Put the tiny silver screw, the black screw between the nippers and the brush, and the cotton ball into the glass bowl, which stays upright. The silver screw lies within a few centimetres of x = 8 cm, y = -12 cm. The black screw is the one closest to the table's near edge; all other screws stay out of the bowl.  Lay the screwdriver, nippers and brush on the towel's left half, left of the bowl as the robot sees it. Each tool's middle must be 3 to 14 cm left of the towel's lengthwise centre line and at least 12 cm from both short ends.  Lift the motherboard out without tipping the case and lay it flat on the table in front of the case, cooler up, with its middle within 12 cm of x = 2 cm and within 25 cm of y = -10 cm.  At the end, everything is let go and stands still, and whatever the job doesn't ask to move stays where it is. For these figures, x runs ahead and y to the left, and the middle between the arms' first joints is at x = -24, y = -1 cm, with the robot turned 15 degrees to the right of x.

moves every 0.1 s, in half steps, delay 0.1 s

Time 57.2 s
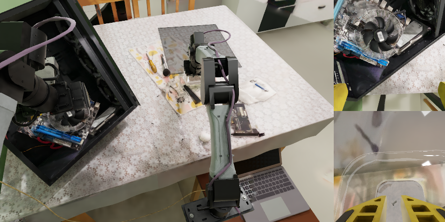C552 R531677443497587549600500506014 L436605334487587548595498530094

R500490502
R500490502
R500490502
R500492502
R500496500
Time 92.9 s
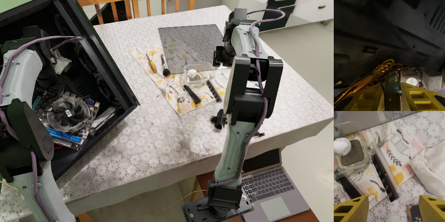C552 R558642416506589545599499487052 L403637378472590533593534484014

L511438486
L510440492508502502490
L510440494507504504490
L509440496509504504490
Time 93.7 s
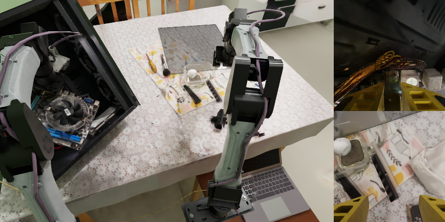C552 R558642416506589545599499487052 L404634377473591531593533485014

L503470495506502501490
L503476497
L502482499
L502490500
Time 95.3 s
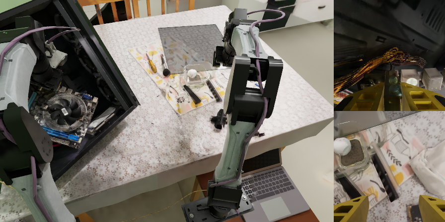C552 R558642416506589544599499487052 L404629376472590534593535485014

L500506500
L500506498
L500506500
L500506500
L500504500
L500504500
L505492495
L511478488
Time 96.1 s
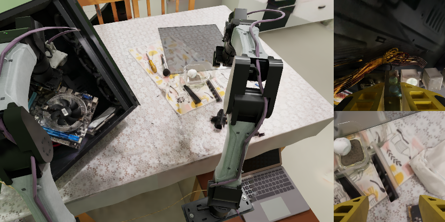C552 R558642416506589544599499487052 L404629376472590534593535485014

L528466478497502497490
L540454468493502494490
L566448456493504488490
L583450444490506483490
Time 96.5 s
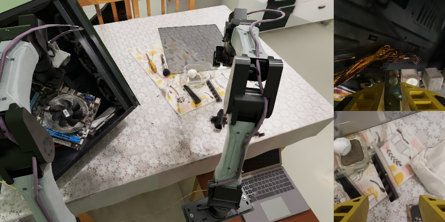C552 R558642416506589544599499487052 L408627375474591533593533482014

L601466431486506480490
L609468423486504480490
L609470421488506481490
L605482420488506481490
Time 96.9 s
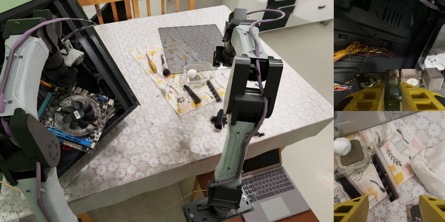C552 R558642416506589544599499487052 L423623369481594530593526475014

L600500423481520483490
L595512428478534487490
L603524432478542489490
L611530432478548491490
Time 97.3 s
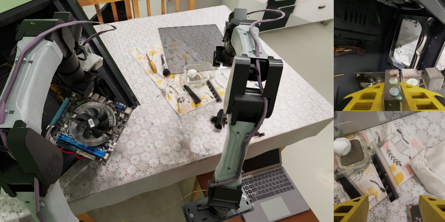C552 R558642416506589544599499487052 L439623361490596527590520462014

L619532430480550491490
L621532432482550490490
L619534434482548490490
L614534435482546490490
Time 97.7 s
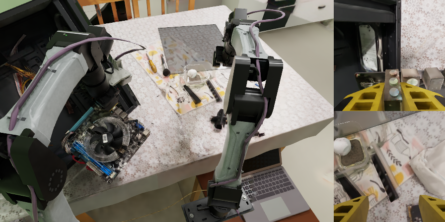C552 R558642416506589544599499487052 L459629354499598521577515438014

L612536434480544491490
L613536432480544491490
L609538429477546493490
L607546429475548494490
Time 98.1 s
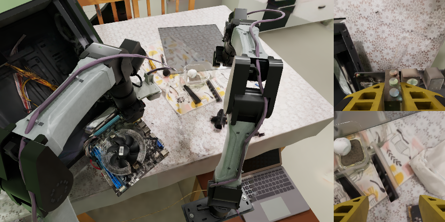C552 R558642416506589544599499487052 L478634347506598517559510420014

L591556435470550495490
L579570443467552498490
L564594454469554503490
L557610458472556506490
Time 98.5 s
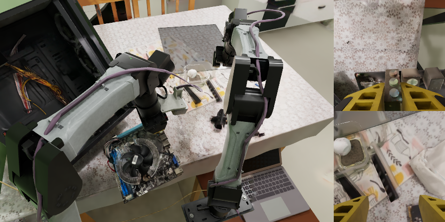C552 R558642416506589544599499487052 L495639341514599511534505406014

L540622468478558507490
L531628472480560506490
L514630483483562504490
L500630492484562506490
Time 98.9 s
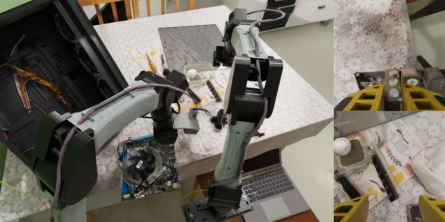C552 R558642416506589544599499487052 L503655339514599503506502400014

L486612497486564507490
L478594499488564507490
L454566512490564506490
L436558536497566503490
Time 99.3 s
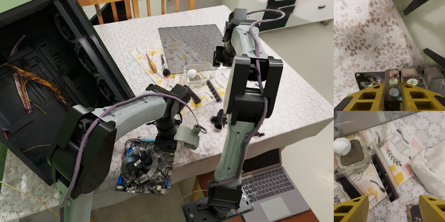C552 R558642416506589544599499487052 L505668339513599496477500403014

L434552544498558501490
L444544538500552502490
L468546523498538501490
L487550513498528500490
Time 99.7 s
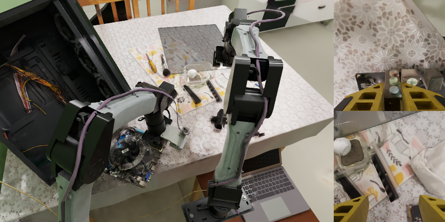C552 R558642416506589544599499487052 L496672345512599494456500410014

L494546509496520499490
L496542509498514500490
L496540509498512500490
L498540510498512500490
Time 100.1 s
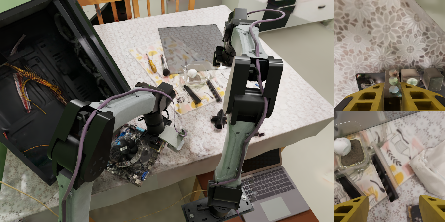C552 R558642416506589544599499487052 L495673345511599493451500413014

L496540509498512500490
L496540509498512500490
L498536510499510498490
L499524506499506498490
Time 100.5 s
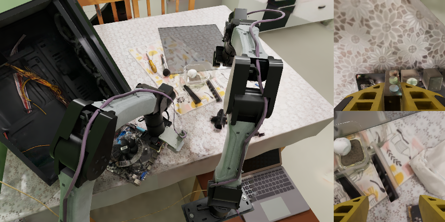C552 R558642416506589544599499487052 L495676345510599493449499414014

L500512502
hold
hold
hold
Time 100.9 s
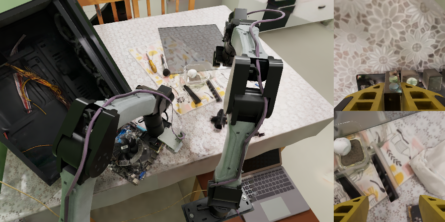C552 R558642416506589544599499487052 L495678346511599493447499415014

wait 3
L502500499498500500519
L502500499498500500519
L501500496498498500516
L493500486493494504500
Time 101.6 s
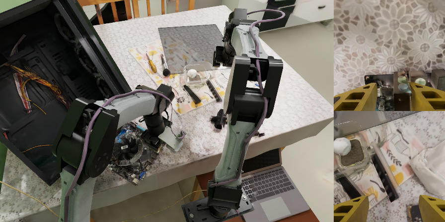C552 R558642416506589544599499487052 L496678348514599495444503417032

L491500486492492506500
L491502486493492504500
L490488489493494504500
L488474489495494505500
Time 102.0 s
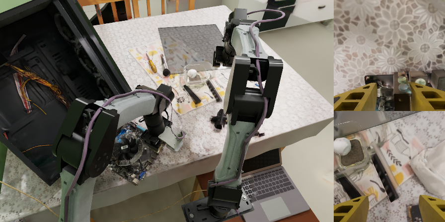C552 R558642416506589544599499487052 L496678348514599494445503417032

L487450493495496505500
L488430499
L490412498
L492406490
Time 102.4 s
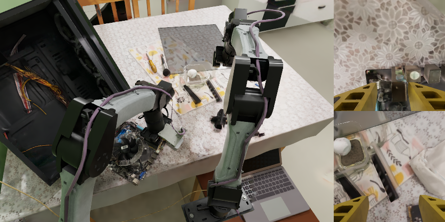C552 R558642416506589544599499487052 L496673348513599492446501416032

L501392478
L512374468
L519366463
L523366456
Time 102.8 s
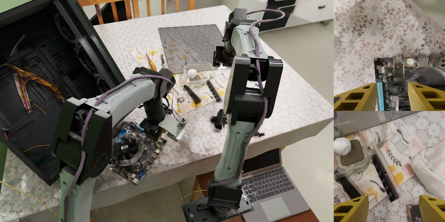C552 R558642416506589544599499487052 L497661349513599492447500415032

L515390454
L506414456
L494444464
L492462471
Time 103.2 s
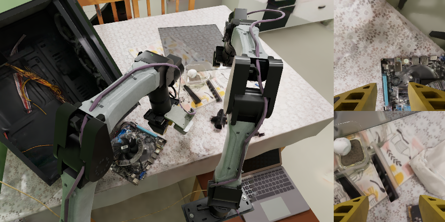C552 R558642416506589544599499487052 L501648346513599493447501415032

L493470478
L495470485
L499472487
L498470489
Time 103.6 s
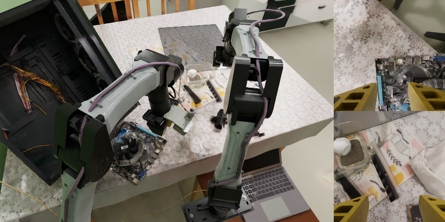C552 R558642416506589544599499487052 L500647344512599490448498415032

L500472490
L499476494
L499486498
L496496501
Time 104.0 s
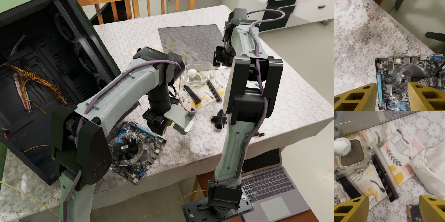C552 R558642416506589544599499487052 L501643342512599492447499415032

L498504501
L497506503
L497506503
L497506503
L498506501
L500506502
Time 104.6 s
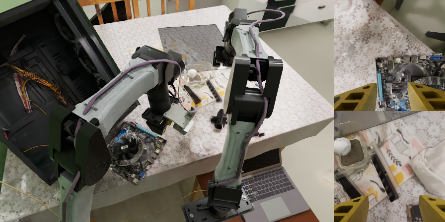C552 R558642416506589544599499487052 L500643342512599492447500415032

L500506502
L500506502
L500504502
L500504500
L500506500
L500504500
L500504500
L500504500
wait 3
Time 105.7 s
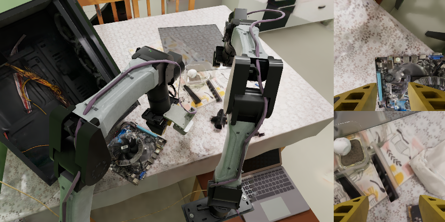C552 R558642416506589544599499487052 L500643342512599492447499415032

hold
hold
hold
hold
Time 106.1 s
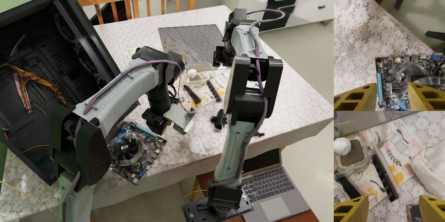C552 R558642416506589544599499487052 L500643342512599492447500415032

done
